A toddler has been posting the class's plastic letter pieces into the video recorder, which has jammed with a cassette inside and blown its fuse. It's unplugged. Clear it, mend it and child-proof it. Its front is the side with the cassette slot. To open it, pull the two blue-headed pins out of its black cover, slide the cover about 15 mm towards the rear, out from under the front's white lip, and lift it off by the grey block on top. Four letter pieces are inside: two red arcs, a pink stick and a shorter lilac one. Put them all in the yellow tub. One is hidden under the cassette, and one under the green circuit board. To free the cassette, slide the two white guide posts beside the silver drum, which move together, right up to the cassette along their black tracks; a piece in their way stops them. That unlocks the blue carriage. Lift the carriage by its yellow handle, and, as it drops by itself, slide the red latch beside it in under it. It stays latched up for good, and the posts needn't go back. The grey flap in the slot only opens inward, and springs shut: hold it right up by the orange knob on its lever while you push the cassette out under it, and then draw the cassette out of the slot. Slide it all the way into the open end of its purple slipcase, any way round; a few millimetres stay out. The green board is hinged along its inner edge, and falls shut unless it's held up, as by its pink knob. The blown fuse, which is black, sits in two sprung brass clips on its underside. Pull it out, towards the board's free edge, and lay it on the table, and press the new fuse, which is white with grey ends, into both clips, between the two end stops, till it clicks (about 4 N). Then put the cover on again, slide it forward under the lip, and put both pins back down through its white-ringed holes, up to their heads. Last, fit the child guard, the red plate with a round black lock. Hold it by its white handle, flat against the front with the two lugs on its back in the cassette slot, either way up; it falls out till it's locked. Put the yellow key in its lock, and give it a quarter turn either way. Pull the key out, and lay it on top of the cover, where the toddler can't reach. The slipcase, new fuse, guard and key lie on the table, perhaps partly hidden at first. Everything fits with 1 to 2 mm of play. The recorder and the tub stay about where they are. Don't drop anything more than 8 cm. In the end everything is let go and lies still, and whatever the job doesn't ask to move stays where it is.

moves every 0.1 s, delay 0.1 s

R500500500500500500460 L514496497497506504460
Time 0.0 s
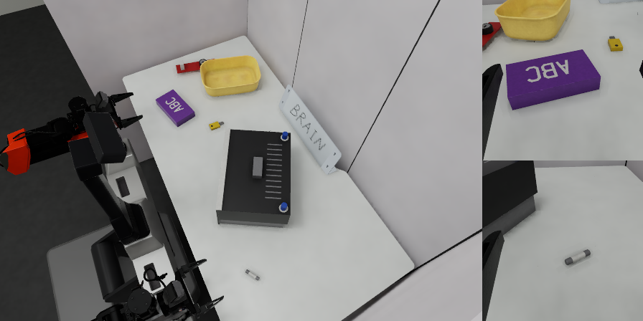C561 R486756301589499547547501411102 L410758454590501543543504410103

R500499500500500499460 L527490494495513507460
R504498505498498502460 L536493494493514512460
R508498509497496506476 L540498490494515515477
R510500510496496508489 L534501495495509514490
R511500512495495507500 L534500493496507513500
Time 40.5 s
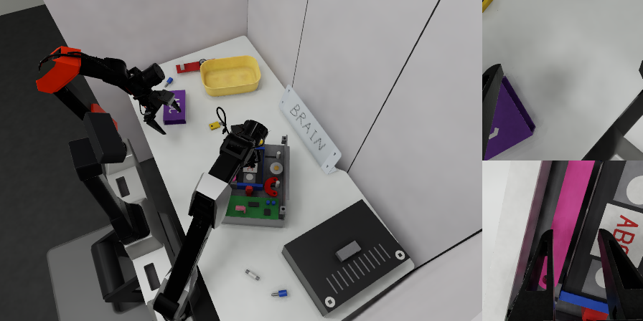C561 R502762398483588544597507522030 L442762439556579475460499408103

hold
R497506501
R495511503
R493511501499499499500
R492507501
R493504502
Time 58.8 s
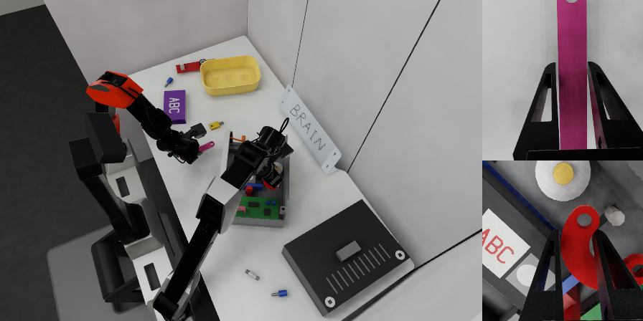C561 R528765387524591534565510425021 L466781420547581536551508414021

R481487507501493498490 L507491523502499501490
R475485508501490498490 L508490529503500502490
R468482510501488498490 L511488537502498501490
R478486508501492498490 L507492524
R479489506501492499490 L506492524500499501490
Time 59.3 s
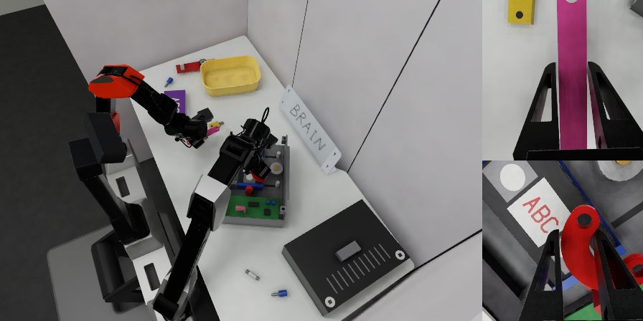C561 R516759392520590538577509436021 L470776435545580540552514416021

R474489507501490499490 L507491528500501503490
R468486508501488498490 L510488537500499502490
R477489507501492498490 L506491524
R478490506501492499490 L506492524499500501490
R474491506501490499490 L507491528499503502490
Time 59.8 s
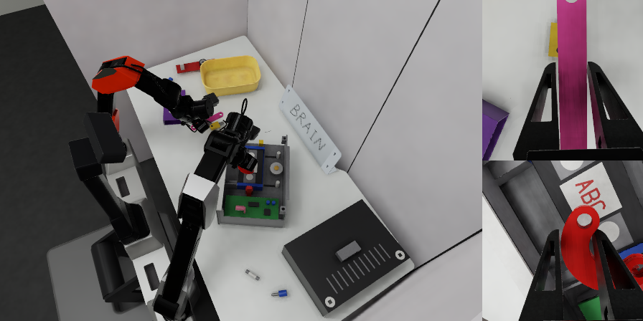C561 R505755395517590541585508449021 L474772447542582540550516415021

R467490507501488499490 L510489538498501501490
R476491505501492499490 L506494524
R477494505501492499490 L506494525498500501490
R473496505501490499490 L508493528497503502490
R466495507501488499490 L510491538497502500490
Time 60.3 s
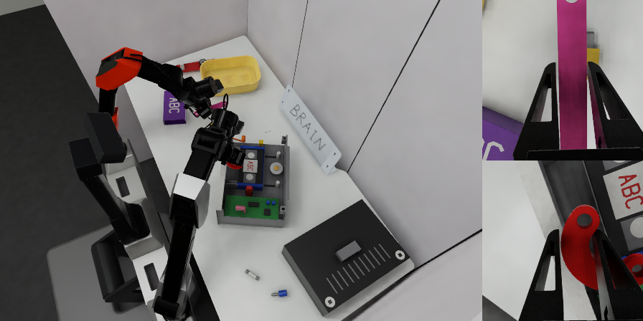C561 R495752397512589544592507460021 L476768458542584535546514412021

R477494505501492499490 L506496525
R478498506501492499490 L506498525498501500490
R474502507500490500490 L509497528496505500490
R466503509500488500490 L511496539496503499490
R477501506500492500490 L506499527
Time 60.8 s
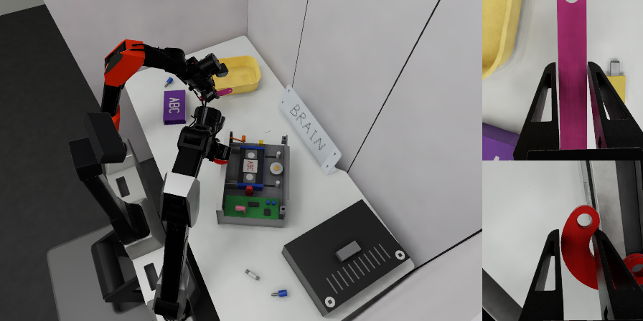C561 R482752401505589546597506478021 L482764474545585527539508408021

R480507507500492500490 L507504526498502500490
R478512510500490500490 L510504528497506499490
R472516511499488501490 L511504539497504498490
R480510507499492501490 L506505527
R485515508498493501490 L505511525498502500490
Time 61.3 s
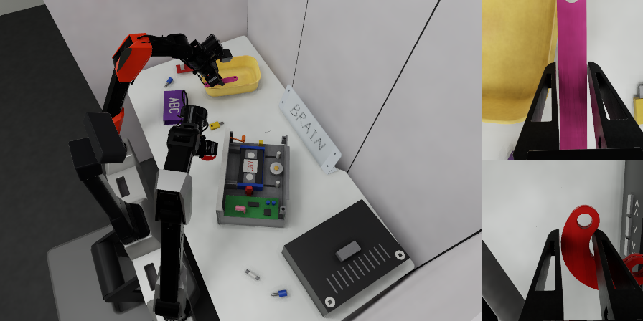C561 R470755405497589546600506494021 L486763488550584521534503406021

R484521511498490501490 L508513528498505499490
R481528514498488501490 L509514538498504498490
R486521509498493501490 L505513526
R490522507497493502490 L504518523499501501490
R490525509498490502490 L505522525500504500490
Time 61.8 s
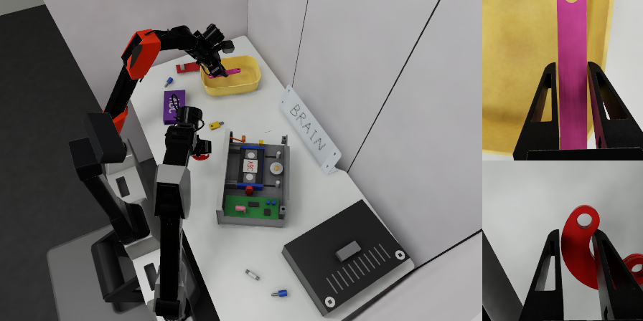C561 R464764409489590543599508508021 L489766500553583515528500404021

R489529511498489502490 L506524532500504499490
R493523507498494501490 L502520523
R494525506498493501490 L502524520499501501490
R494527506499490502490 L503527520500503500490
R495528506499491503490 L503527521
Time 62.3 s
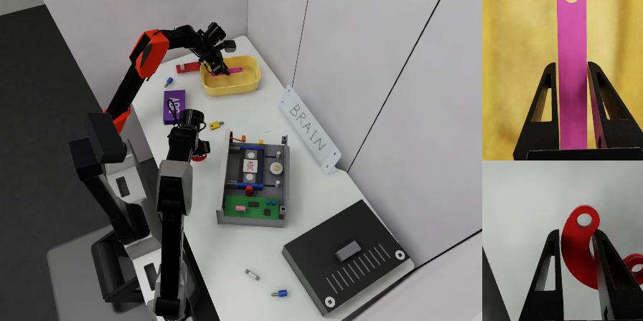C561 R461773412481590539597511521021 L490774510554583513523500403021

R497524503498494502490 L500524517
R500521501498497501490 L501521508500501501490
R500518501 L501519502
R500517500 L499518499
R500515500 L500514500
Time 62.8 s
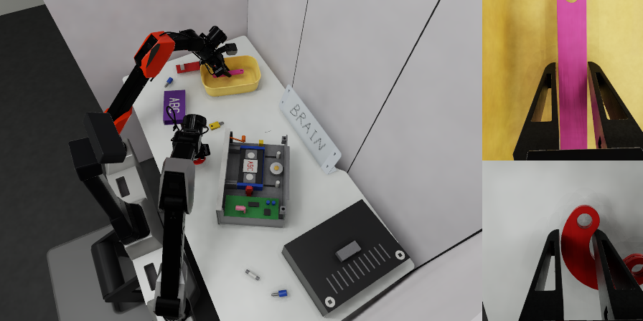C561 R459783414475590537594514531021 L491784517555582513522501402021

R499512499 L500511500
R500509500500499500490 L500509500
R500509500 L499509500
R500509501 L499509500
R500510500 L499510500
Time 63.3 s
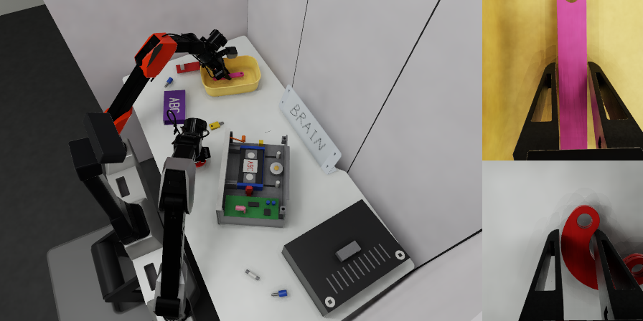C561 R458788414475590536594514532021 L491788517555582513522501402021

R500508500 L500508500
R500504500 L500505500
L500502500
hold
hold
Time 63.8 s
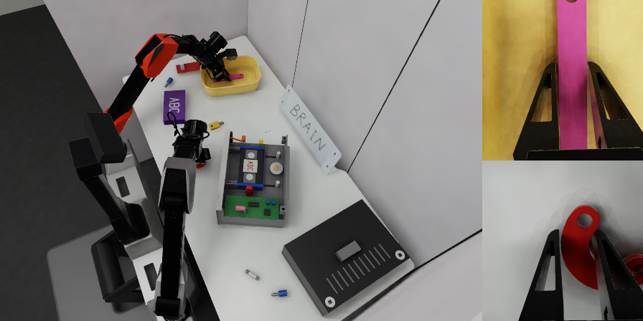C561 R458790414475590536594514532021 L491790517555583512521500402021

hold
hold
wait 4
R500500500501499500518 L500500500500500500522
R500500500501499500518 L500500500500500500522
R500499499500500500514 L500500500500500500517
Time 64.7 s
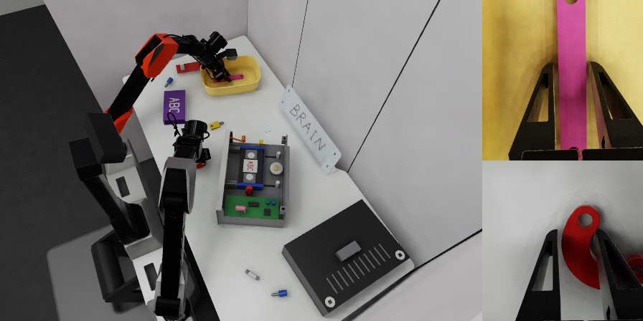C561 R458791414474590536594514533024 L491790517555583512521500402025

hold
hold
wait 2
R498485500 L501485498
R497470500 L501470497500501499500
R506459496503501499500 L499457487502503498500
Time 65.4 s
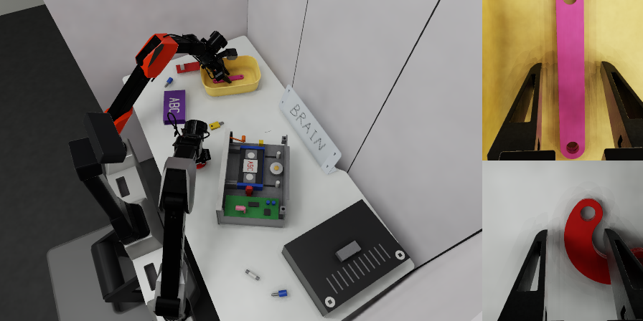C561 R458789413474590534594515532038 L491788516554583511521500402042

R514456490504503499500 L496449477503504497500
R521454479505506499500 L491449463503505498500
R526453474507507498500 L487453454504504498500
R523458472507506498500 L486465454503503499500
R520465475507505498500 L487473458502502499500
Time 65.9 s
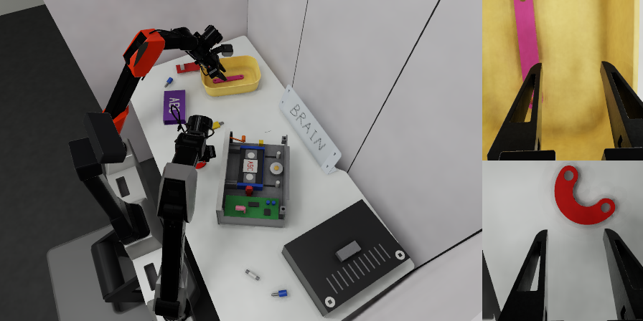C561 R466770406478588541596511527038 L487772503555583510515502401042

R518471477507504498500 L488480462502501500500
R512481485504503499500 L492486474
R513482483504503499500 L493491473501501500500
R517482479505504499500 L491495469501499501500
R522481475506505499500 L489497461501500502500
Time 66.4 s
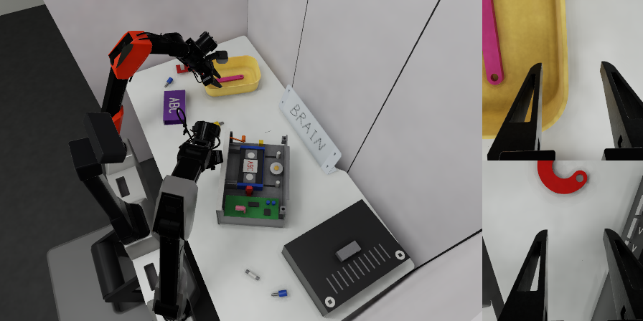C561 R473760396483585549597507521038 L482767488554584511514504401042

R515483483505504499500 L493495471
R516487483505504499500 L494496472
R520489480505504499500 L493500469501500500500
R526490474505506499500 L491502461
R518490483504504499500 L494499473501502500500
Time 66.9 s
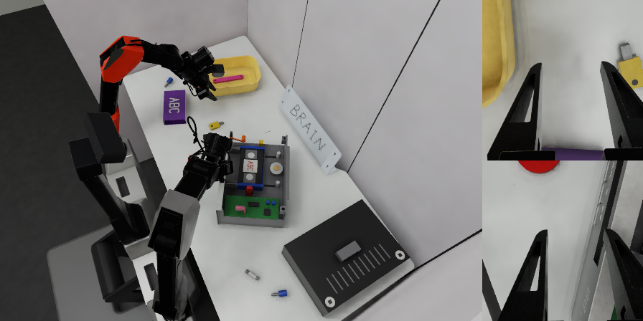C561 R483754387487582556599505515038 L478768473551585511514505401042

R518493483504504499500 L494500473
R522496480505505499500 L493503468501501500500
R528498475504507499500 L491505460500503501500
R519496483503504499500 L494502472
R519497484504504499500 L495502473500502499500
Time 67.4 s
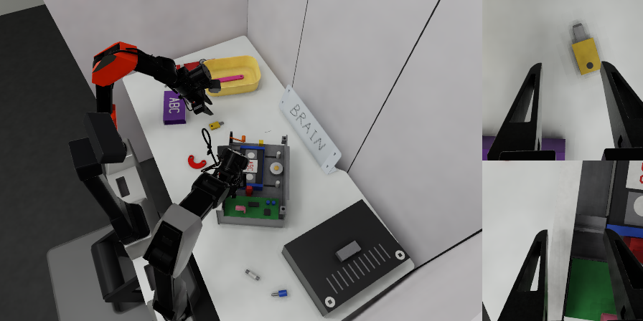C561 R493752378493578562600503507038 L475770458550586511511505401042

R523500481504505499500 L494504469500502499500
R528502475504507499500 L491506461500504500500
R519501483503505499500 L494503473
R518502482503505499500 L494503473500503499500
R521503479504505498500 L493505469500503499500
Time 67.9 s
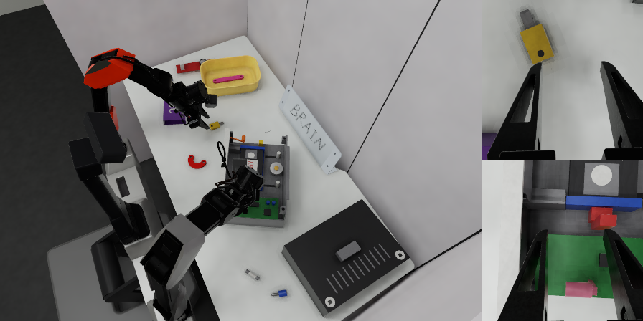C561 R503753369499574567600502499038 L473773445551586509508505400042

R527504473503507498500 L491507461499505499500
R517502482502504499500 L494504474500504499500
R507500493 L493504474500504499500
L492505469499503498500
L489507462498505499500
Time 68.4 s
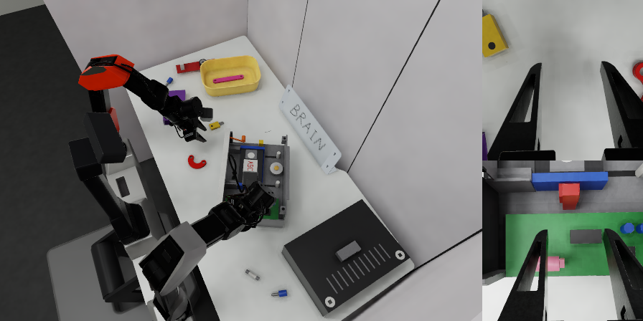C561 R511754362504572570600501493038 L470776431553585506504504400042

L492504474499504499500
L492505475499504499500
L492506474499504499500
L491507473499505499500
L493506477499504499500
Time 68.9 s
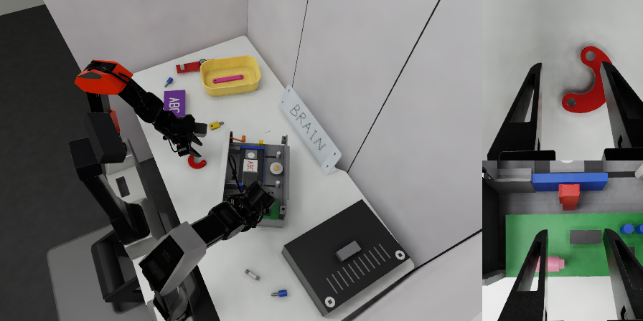C561 R511754362504572570600500493038 L466779417555584499497502400042

L494505483
L496507489
L497510493500501500500
L497511495
L497510496
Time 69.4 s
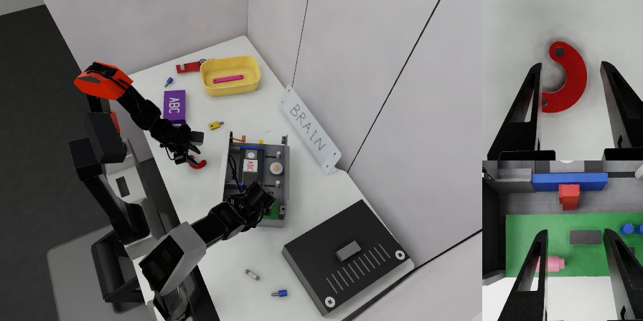C561 R511754362504571570600500493038 L465781411556583496493500400042

L497508496
L497508497500501500500
L498508497
L498506498
L498504498
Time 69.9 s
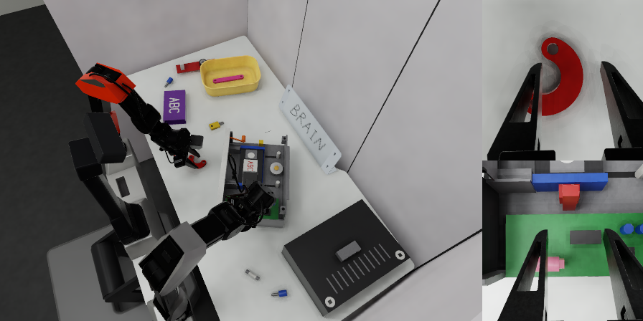C561 R511754362504571570600500493038 L464785410556583496493500400042

L499502498
hold
hold
hold
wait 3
R500510507500500500462
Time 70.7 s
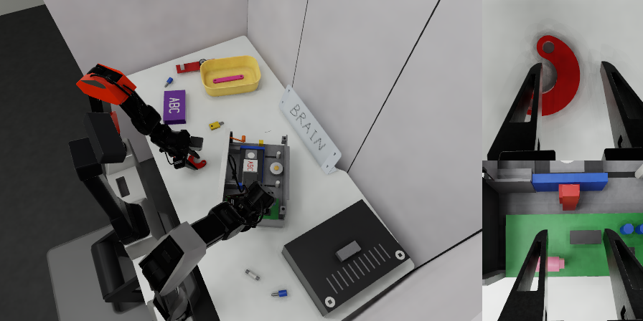C561 R511754362504571570600500493038 L464785409556583495492500400042

R500518514500500500462
R498522515499500501477
R498518509
R499514507 L500505501500501500500
R501513507 L500510501
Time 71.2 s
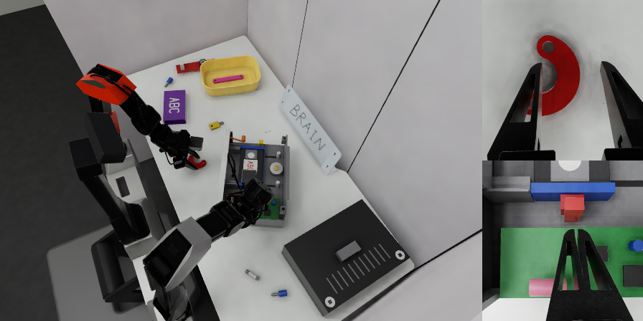C561 R511759366505571570600500494000 L464785409556583496492500400042

R500514507 L499512502500502501500
R500513505 L499511502
R500511505 L499509503500502501500
R500509505 L499509502
R500510505 L500508502
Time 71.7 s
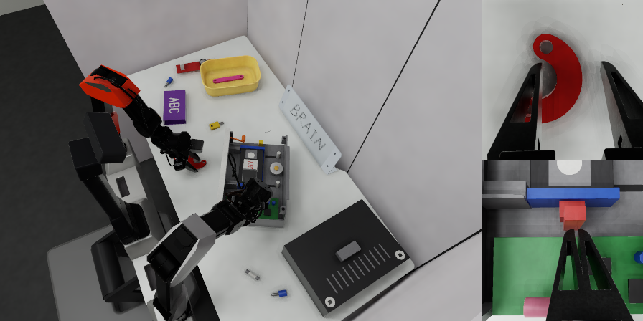C561 R511763369505571571600499494000 L464789409556583494489500401042

R500510504 L500508502500502500500
R500508503 L500506501
R499505502 L499504502
R500503501
R500503500
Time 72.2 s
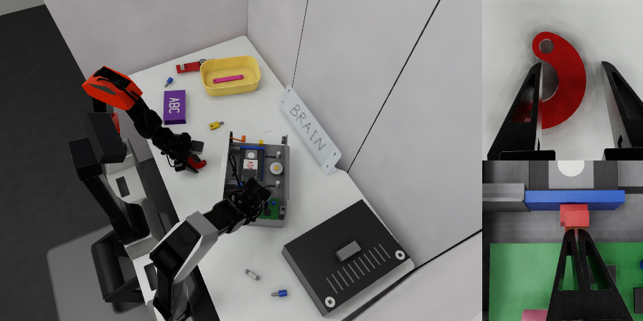C561 R511766371505571570600500494000 L464792410556583493488500401042

R500503500
R500502500
hold
hold
hold
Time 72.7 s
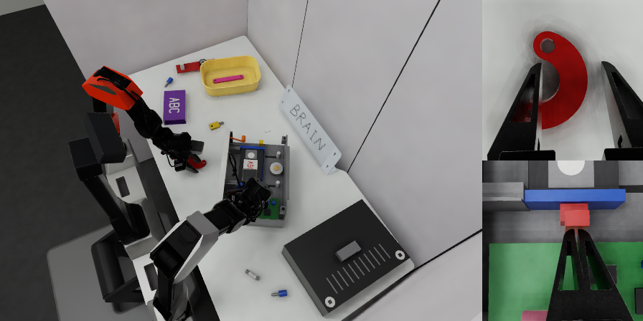C561 R511766371505571570600500494000 L464792410556583493487500401042

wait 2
L500500500500500500460
L500500500500500500460
L500500500500500500474
L500500500500500500480
L500497500500500500480
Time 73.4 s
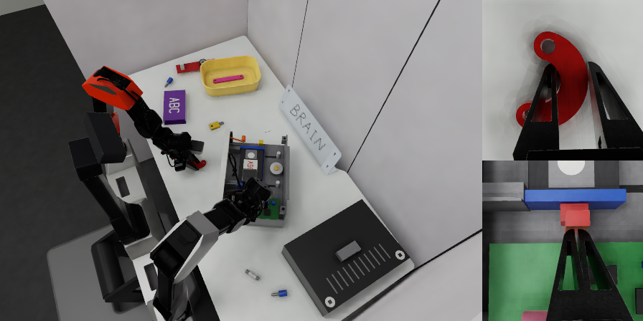C561 R511766371504571570600500494000 L464792410556583493487500401021

L500495500500500500480
L501495499
L501497499
L501498499
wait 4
L500487501
L501475503
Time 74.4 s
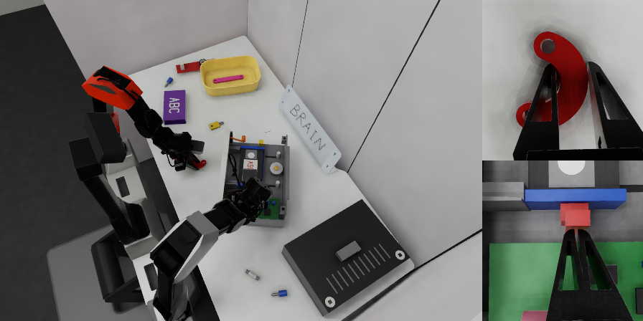C561 R511766371504571570600500494000 L464792410555583493487500401021

L508473515501498499490
L513477527502496499490
L512484531502495500490
L512488532501495500490
L511489535501495500490
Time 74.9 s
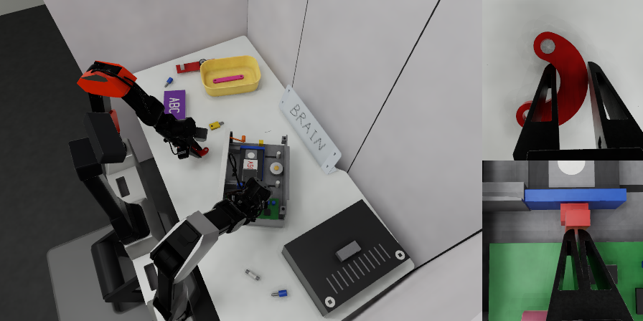C561 R511766371504571570600500494000 L467782419554584497491503400021

L511490538502494501490
L508493525501496500490
L508493525500497500490
L508493531500497501490
L510491539501494501490
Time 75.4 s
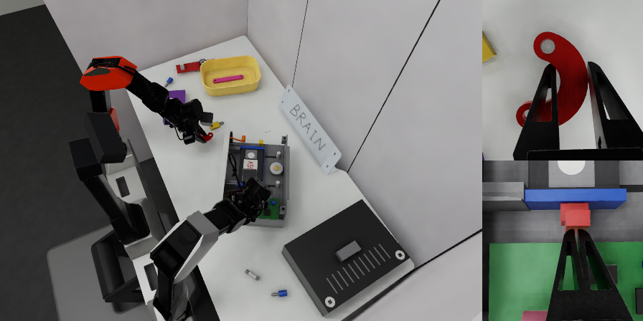C561 R511766371504571570600500494000 L471778433553585502496505400021

L507495526501496501490
L506496526500497501490
L507496531499497501490
L509493539499495500490
L506497526500497501490
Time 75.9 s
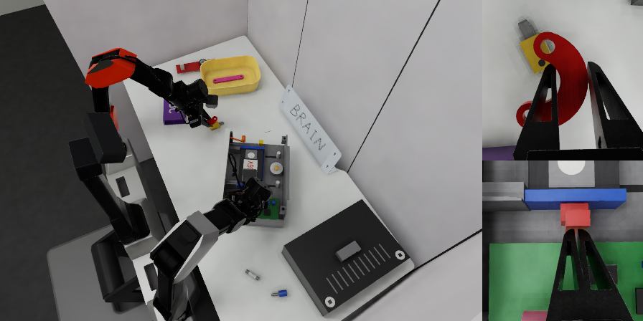C561 R511766371504571570600500494000 L475774448553585505501505400021

L505497526499497501490
L506497531498498501490
L508494540499496500490
L506498527499497500490
L506499526499497500490
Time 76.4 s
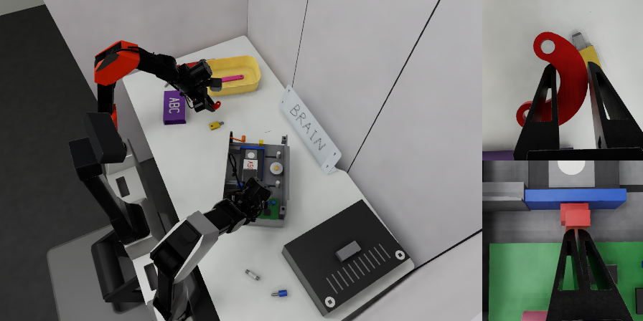C561 R511766371504571570600500494000 L478770462553585505505503400021

L507498531498498500490
L508496539498497499490
L505500528499497500490
L505502527498497500490
L508501531498498499490
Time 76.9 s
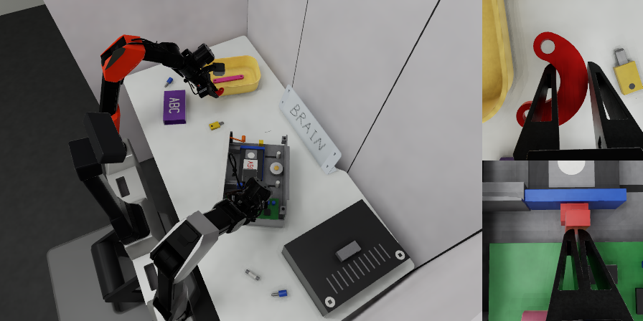C561 R511766371504571570600500494000 L481767475554584505508500400021

L510501540498497498490
L506503527
L506507527498498500490
L509507531498499499490
L511508539498497498490
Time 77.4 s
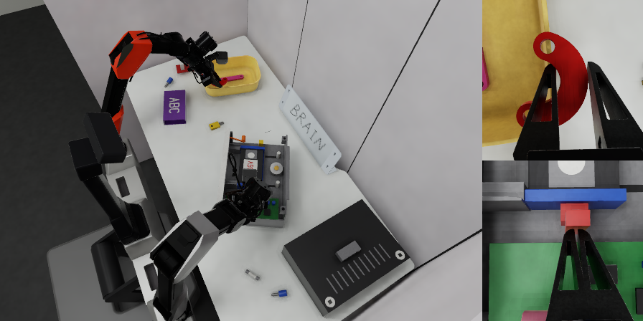C561 R511766371504571570600500494000 L484766487556583503510497401021

L506510528498497500490
L506515526
L508517530500498501490
L510520536500497500490
L506518525
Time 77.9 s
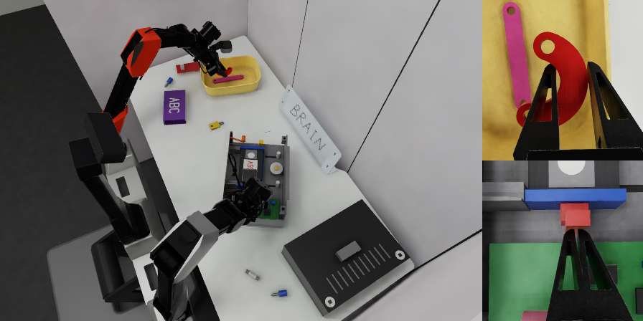C561 R511766371504571570600500494000 L489768504560580506514497401021

L504524522499497502490
L504527522501497502490
L504527523501497502490
L501523517500497503490
L500521509
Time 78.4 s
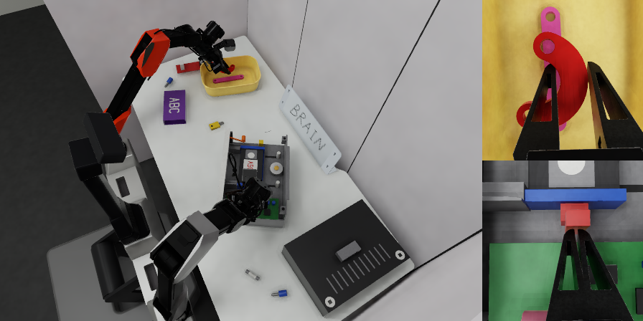C561 R511766371504571570600500494000 L491776514558581509518498402021

L500521503
L499519502
L498517501
L498513501
L498511501
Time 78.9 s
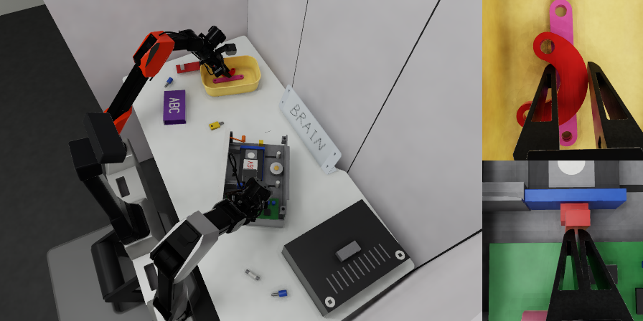C561 R511766371504571570600500494000 L492783515558581509519498402021

L499510502
L499511502
L499512501
L498509501
L498505501
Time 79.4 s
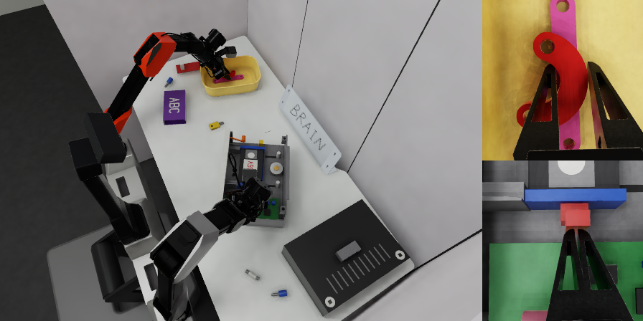C561 R511766371504571570600500494000 L492787516557581509519498402021

L499503501
L499502501
L499502501
L499502501
L499502501
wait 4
L500501500501500500514
L500501500501500500508
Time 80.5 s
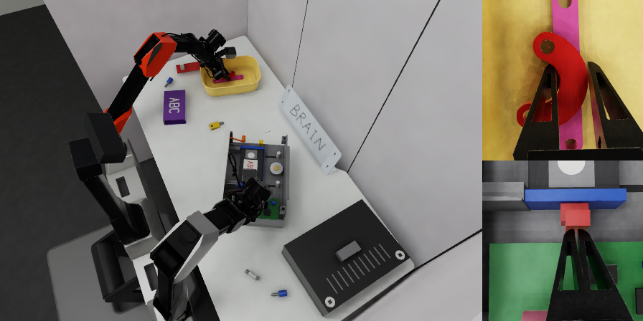C561 R511766371504571570600500494000 L491788516557582510519498402022

L500499499500500500505
L501498499
hold
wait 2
L501485498
L503471497
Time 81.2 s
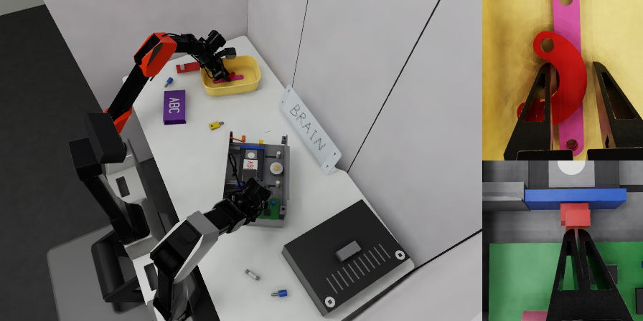C561 R511766371504571570600500494000 L491788516556582509519498402029

L512460488502502496500
L521457477503504493500
L520466468502504494500
L518472467501503495500
L515477467501502496500
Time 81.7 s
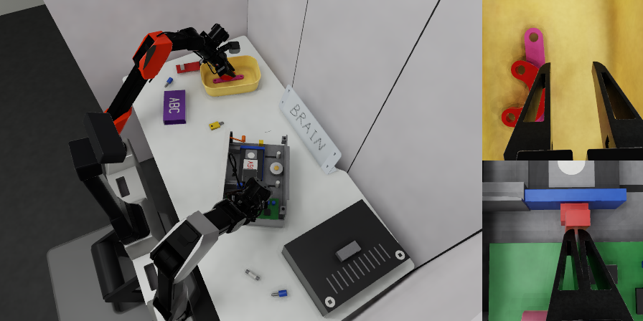C561 R511766371504571570600500494000 L497773508561579509516499401029

L510484477501502497500
L509487475
L510488470
L512487463
L509490472
